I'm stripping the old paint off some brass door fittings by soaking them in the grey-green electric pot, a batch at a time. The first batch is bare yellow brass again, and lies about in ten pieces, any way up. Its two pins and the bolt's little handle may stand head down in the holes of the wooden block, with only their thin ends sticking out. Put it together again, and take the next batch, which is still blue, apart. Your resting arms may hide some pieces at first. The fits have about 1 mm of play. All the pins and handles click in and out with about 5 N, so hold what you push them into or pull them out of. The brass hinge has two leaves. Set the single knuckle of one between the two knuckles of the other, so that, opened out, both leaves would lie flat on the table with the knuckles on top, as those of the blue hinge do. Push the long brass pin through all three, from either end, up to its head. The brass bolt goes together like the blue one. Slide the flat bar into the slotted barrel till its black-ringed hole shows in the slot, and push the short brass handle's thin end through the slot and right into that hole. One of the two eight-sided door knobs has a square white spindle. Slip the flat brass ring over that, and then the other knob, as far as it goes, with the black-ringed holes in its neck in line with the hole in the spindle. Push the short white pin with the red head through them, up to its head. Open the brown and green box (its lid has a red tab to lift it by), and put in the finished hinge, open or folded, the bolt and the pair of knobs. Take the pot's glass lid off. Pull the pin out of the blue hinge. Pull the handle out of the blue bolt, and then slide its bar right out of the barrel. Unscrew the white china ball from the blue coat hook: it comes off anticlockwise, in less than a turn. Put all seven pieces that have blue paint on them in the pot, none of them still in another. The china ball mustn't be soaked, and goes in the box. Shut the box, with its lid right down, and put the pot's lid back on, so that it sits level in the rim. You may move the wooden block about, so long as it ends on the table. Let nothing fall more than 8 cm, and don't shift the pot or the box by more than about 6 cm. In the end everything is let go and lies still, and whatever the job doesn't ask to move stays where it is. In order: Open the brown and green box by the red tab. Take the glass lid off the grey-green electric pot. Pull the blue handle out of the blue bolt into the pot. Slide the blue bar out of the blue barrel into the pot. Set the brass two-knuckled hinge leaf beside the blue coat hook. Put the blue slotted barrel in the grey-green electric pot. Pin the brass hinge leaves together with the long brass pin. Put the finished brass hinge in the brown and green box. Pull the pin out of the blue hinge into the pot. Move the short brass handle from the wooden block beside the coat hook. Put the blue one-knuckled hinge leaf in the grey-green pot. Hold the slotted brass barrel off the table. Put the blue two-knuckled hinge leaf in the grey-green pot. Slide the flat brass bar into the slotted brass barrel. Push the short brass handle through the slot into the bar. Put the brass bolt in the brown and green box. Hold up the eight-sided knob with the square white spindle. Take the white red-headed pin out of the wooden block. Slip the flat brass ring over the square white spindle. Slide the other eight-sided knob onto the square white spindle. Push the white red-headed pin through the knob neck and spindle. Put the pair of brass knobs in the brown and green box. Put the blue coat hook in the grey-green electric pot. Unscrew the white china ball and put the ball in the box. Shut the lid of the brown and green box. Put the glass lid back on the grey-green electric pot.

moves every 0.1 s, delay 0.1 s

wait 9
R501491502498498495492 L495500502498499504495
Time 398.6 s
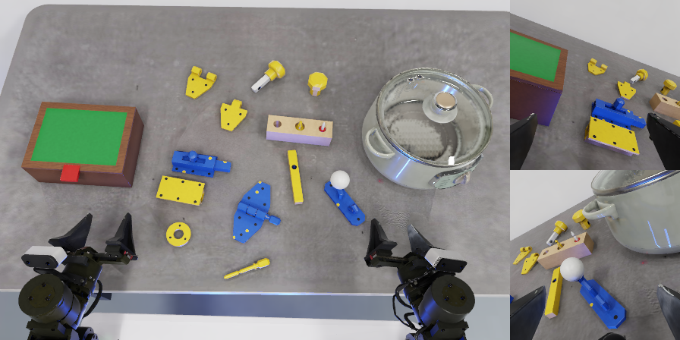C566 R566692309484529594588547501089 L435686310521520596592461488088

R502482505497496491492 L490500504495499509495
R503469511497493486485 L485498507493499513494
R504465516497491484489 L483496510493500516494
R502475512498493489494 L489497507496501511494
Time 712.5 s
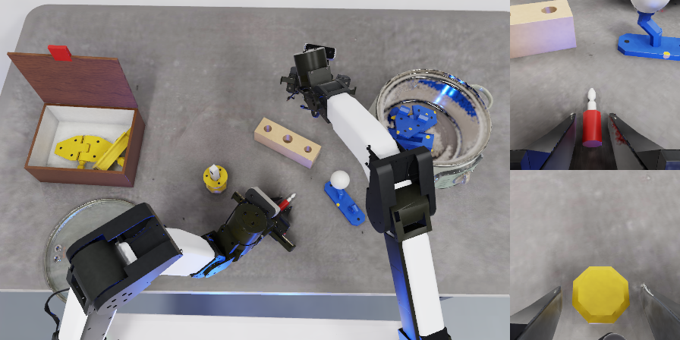C566 R540710404517570569598498478062 L518719327560550562571503430026

R499504501
R498502500
R497502499499499501460
R497502499499499501460
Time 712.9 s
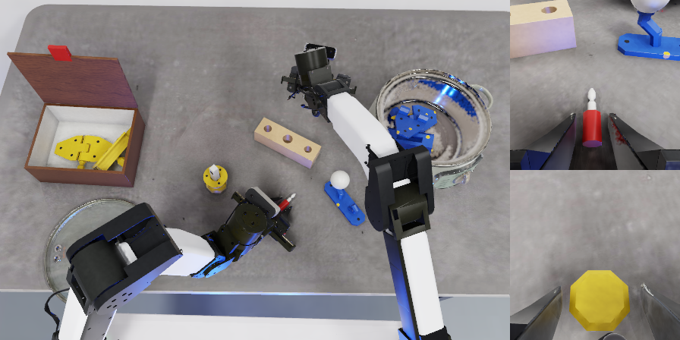C566 R541711405517570569598498478062 L518719327560550562571503430026

R498502499499499500460
R498502499499499500460
R498502499499499500460
R498502499500499501460
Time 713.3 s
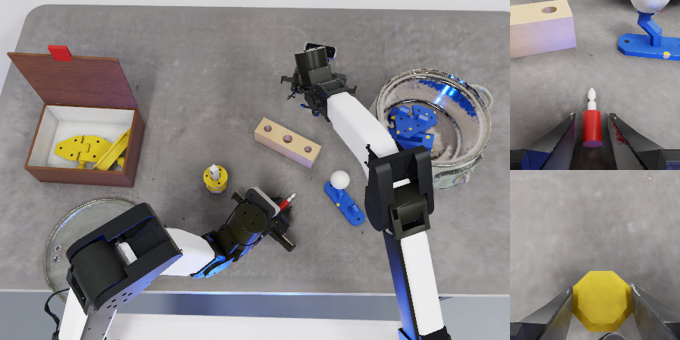C566 R540710405517570569598498478044 L518719327560550562571503430026

R499502499
R499502499
R499502498
R499502498
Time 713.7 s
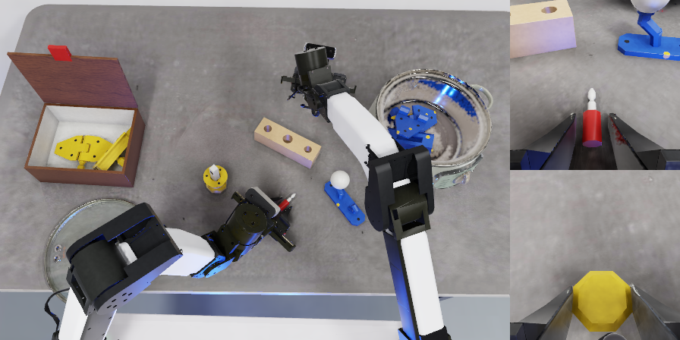C566 R540710405516570570598499479044 L518719327560550562571503430026

R499502498
R499502499
R499502499
R499501499
R499501499
R499501499
hold
R497493498
R495484498499499500490
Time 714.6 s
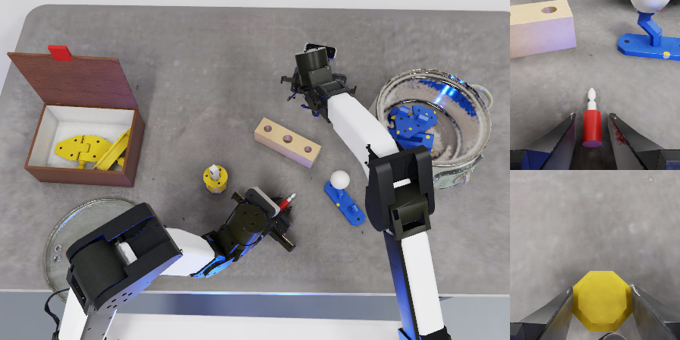C566 R540710405516570570598499479044 L518719327560550562571503430026

R484476492499495499490
R476469489502493499490
R471465489504491499490
R472469488505491499490
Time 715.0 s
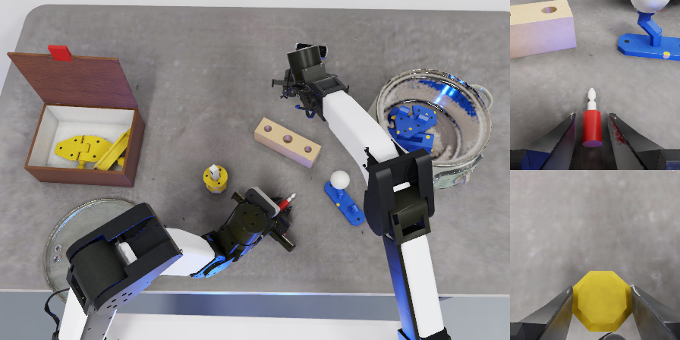C566 R534708401510574566599499486044 L518719327560550562571503430026

R474475486504491498490
R485480494504495498490
R485478494505495499490
R483477490505494498490
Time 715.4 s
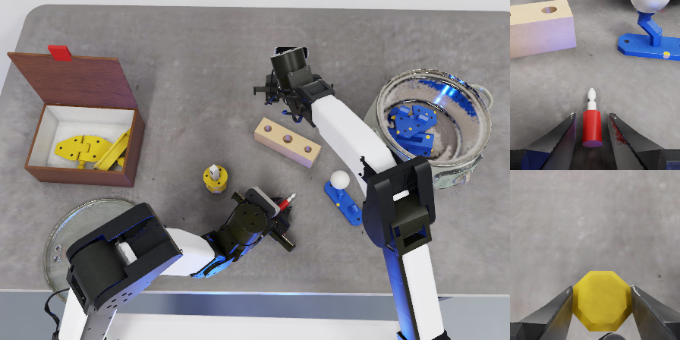C566 R521702394499575566600500501044 L518719327560550562571503430026

R476474485505491499490
R481477491505493499490
R484478491505494499490
R483478488505493499490
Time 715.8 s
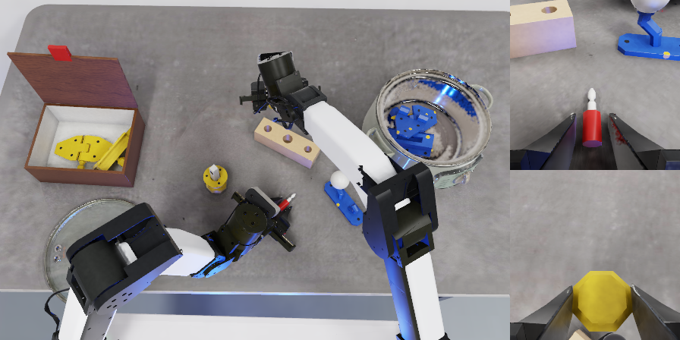C566 R512698387491575566599500513044 L518719327560550562571503430026

R477475482505491499490
R482478489506494500490
R485479489506494500490
R485479486506493499490
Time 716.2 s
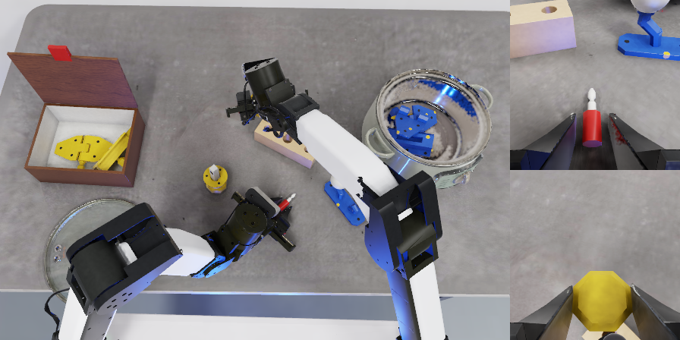C566 R503694380483575564597500525044 L518719327560550562571503430026

R479475481506491500490
R483477488506494500490
R486478488506494500490
R487479484505493500490
